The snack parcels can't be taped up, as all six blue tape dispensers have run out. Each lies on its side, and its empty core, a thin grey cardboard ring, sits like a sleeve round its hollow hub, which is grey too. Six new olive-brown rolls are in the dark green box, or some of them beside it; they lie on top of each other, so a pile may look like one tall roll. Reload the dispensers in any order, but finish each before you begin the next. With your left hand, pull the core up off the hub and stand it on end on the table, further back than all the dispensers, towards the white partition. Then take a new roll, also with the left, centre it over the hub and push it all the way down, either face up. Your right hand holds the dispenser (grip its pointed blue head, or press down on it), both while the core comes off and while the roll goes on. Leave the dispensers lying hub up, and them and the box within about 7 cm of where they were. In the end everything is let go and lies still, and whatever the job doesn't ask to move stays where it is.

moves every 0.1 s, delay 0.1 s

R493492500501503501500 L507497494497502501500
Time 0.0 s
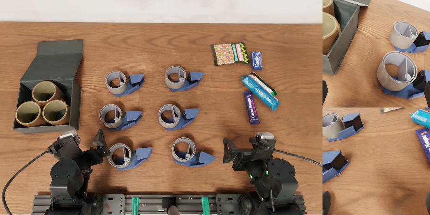C570 R564665284485551585598520505096 L442662285488545589594477524095

R486484501502505502500 L514494488494504501500
R479483500498505505494 L518485489497519505500
R480479502496506508494 L516474494504532506500
R471480501488501514478 L516478495505543511500
R460482499479495519481 L532481494505558515500
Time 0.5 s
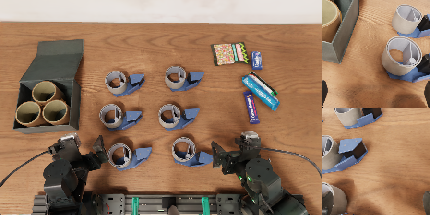C570 R551665281476560577597523512080 L441665280495556582597484517095

R436482494473489523473 L537479494505567516500
R415482489470484525481 L535473495509570517500
R405483485468482526472 L528474494510571520500
R405484483467483525480 L519480493509571523500
R410483482466483524473 L511484494509571524500
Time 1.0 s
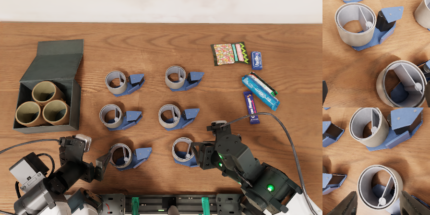C570 R523664278451577540587547515035 L452665273544568558587482454095

R414484480465482523481 L506488496509569523500
R432482487469484522481 L501491499511560523500
R450483492473484520489 L499492499510549521500
R458490490481490514492 L504500494506534513500
R459497491488496508500 L510510488501522506500
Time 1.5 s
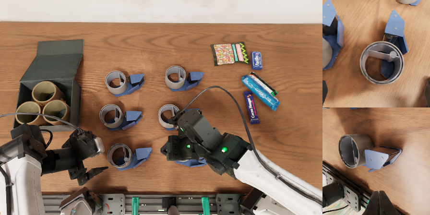C570 R499665274433574499574567506000 L455662270560578520535496407095

R468497493494499505500 L507513492501512503500
R476495497497500504500 L504514497502506502500
R485490503499501504500 L501508501503503501500
R488490504500500504500 L501503500
R490489505501500504500
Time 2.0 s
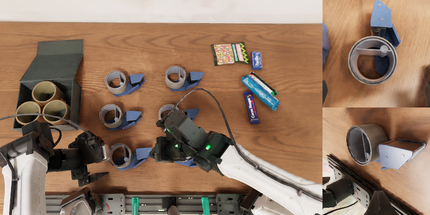C570 R493667271431573494572569504000 L457666268559579514527497404095

R490490504501500504500
R491490504501500503500
R491490504500500503500
R493492503
R496495501
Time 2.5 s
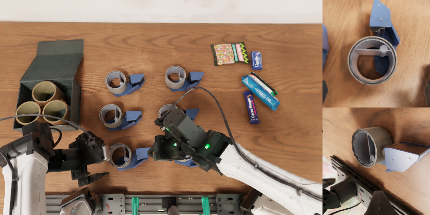C570 R491665272430571495571570504000 L457666268559579514526498403095

R498498500
R498498500
hold
hold
hold
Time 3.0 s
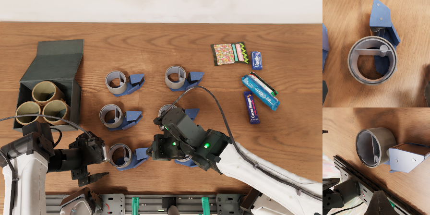C570 R490664272429570494570571504000 L457667268559579514526498403095

hold
R497516498 L503508507501499498500
R494532497499500498500 L504516513501497496500
R493546495497501496500 L506523508499497495500
R495554494496502493500 L506525502497497496500
R498546496497502493500 L505527499497497497500
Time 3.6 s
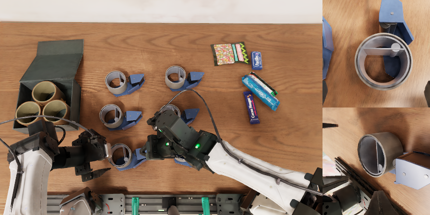C570 R483672273427568494567574507000 L457674272560578518526502403095

R502539497497502493500 L504528498497498497500
R508530498498503493500 L504526497496497497500
R511524498499503493500 L504523497496497497500
R512517498499503494500 L512511501497497498500
R511515498499502495500 L522501504498497498500
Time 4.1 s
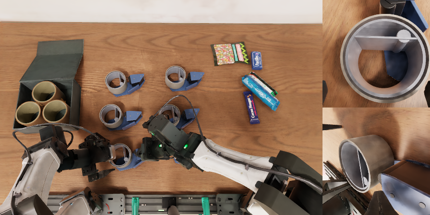C570 R482679273429570493570571505000 L458686271560578517526501404095

R511514497499502495500 L526500503497499500500
R511514497499502496500 L525502500496499501500
R511513498500502496500 L515503498494497500500
R511513497499502495500 L505501498494496500500
R509511498499501496500 L499500501496496501500
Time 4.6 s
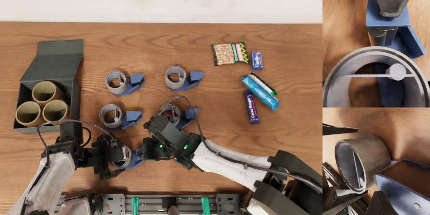C570 R482681272430571493571571504000 L467687272561578514523500403095

R507508499500501497500 L499500501498497501500
R507507498 L499500501498498502500
R506507498
R506507498 L498500501
R506507498 L498500502
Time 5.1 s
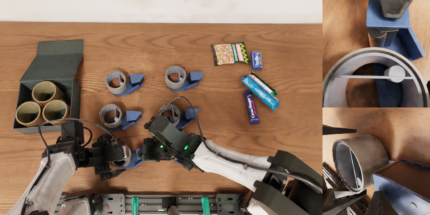C570 R482681272430571494571571504000 L467687271560579513525497403095

R506507498 L499499502
R505506499 L499499502
R505506499 L499498502
R505506499 L500498502
R505506499 L500498502
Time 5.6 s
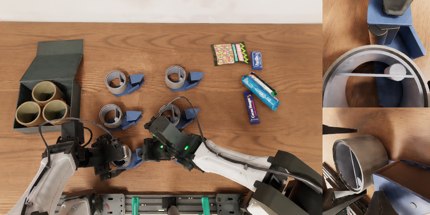C570 R483681272429570494570571504000 L466687271559580513525498403095

R505506499 L500499502
R504506498 L500499502
R504506498
R505506499
R505506499 L500499502
R505506499
R504506499
R504506499
R504506499
R507509498499501496500 L500499501501500500468
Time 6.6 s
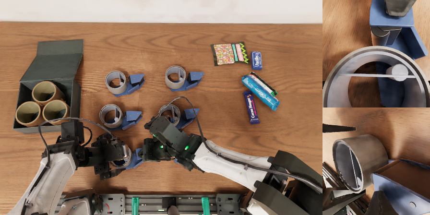C570 R483681272429570494570571504000 L466687272559580514525498403095

R509512497498501494500 L500498502501500500468
R509512497498501495500 L499496504501500500484
R509512497498501495500 L499494507502500500484
R509512497498501495500 L499486505501499500484
R508511497498501495500 L500479504
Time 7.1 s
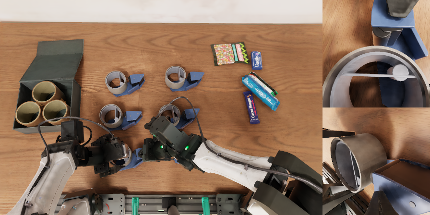C570 R483681272429571494570571504000 L466685272559580513525498403080

R508511496498501495500 L501472505
R508511496498501495500 L501468505
R508511497498501495500 L501467506
R506510498498501496500 L501466507
R506510497498500496500 L501470512501500500490
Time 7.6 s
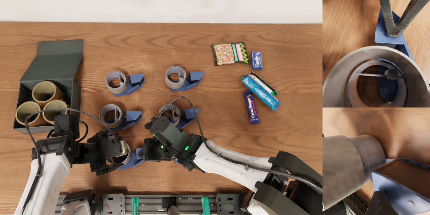C570 R483681272430571494571571504000 L466673274558580515525499403080

R506510497498500496500 L500473515499499499490
R506510497498500496500 L496481532499496499490
R506511497498500496500 L493487547500493500490
R507511496498500496500 L491493559500484499490
R507511496498500496500 L490496563499476499490
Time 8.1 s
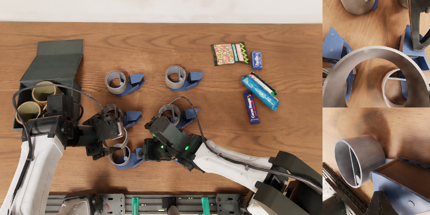C570 R483681272430571494571571504000 L464664290557579521530503405080

R506510497498500496500 L488500566496472498490
R506510497498500496500 L487503569494472498490
R506510496498500496500 L485506572493472498490
R506510496498500496500 L484506573493472498490
R506510496498500496500 L483506574494472498490
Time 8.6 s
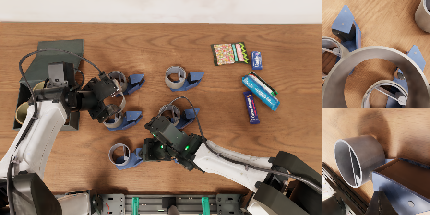C570 R483681272430571494571571504000 L460664322548578539559504419080

R506510497498500496500 L483506574494472498490
R506510497498500496500 L483507574494472498490
R506510496498500496500 L482508575495472499490
R506510496498500496500 L481509574495472500490
R506510496498500496500 L480511573494472500490
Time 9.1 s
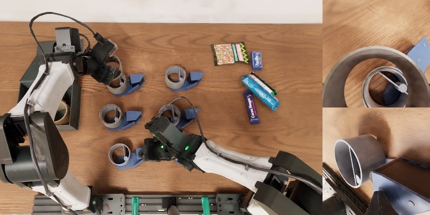C570 R483681272430571494571571504000 L454665358534579551583500444080

R506510497498500496500 L480511572495471500490
R506510497498500496500 L479512572496471500490
R506510497498500496500 L479515564497472501490
R506511496498500496500 L479519557498473501490
R506511496498500496500 L483533546499480501490
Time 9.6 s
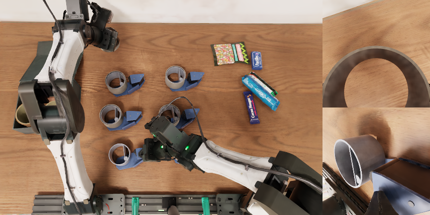C570 R483681272430571494571571504000 L449668385519580557595499470080

R506510496498500496500 L487544540499487501490
R506510497498500496500 L490551523498493501490
R506510497498500496500 L493551509497495501490
R506510497498500496500 L494537501498497501490
R506511496498500496500 L495530495497497501490
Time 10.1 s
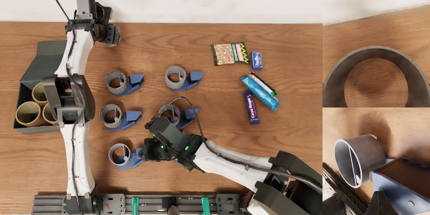C570 R483681272430571494571571504000 L447680397514578561598499479080

R506511496498500496500 L495527493495498502490
R506510497498500496500 L495522493495498502490
R506510497498500496500 L495517494496498502490
R506510497498500496500 L496517494496498501490
R506511496498500496500 L496517494496498501490
R506511496498500496500 L496517494496498501490
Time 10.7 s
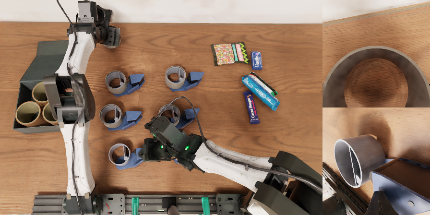C570 R483681272430571494571571504000 L447683396514579560598499479080

R506510496498500496500 L496516495497498501490
R506510497498500496500 L497512497
R506510497498500496500 L498508498
R506510497498500496500 L499504500
R506510496498500496500 L499503500
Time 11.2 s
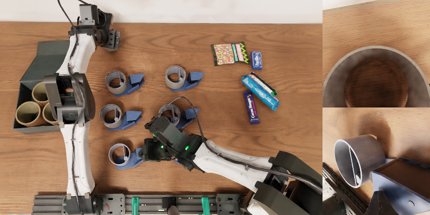C570 R483681272430571494571571504000 L446687395512580558598499481080

R506511496498500496500
R506511496498500496500
R506510497498500496500
R506510497498500496500
R506510497498500496500 L500499500500500500514
R506511496498500496500 L500497501500501500510
R506511496498500496500 L500493502501501500507
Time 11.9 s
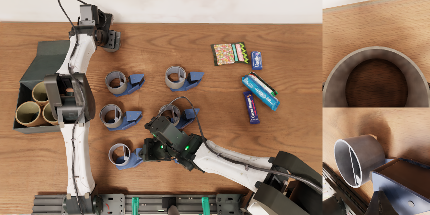C570 R483681272430571494571571504000 L446687395512580558598499481090

R506510497498500496500 L499487505502500500500
R506510497498500496500 L499478504
R506510497498500496500 L499470504501500501500
R506511496498500496500 L499458507503501500500
R506511496498500496500 L499449512506501500500
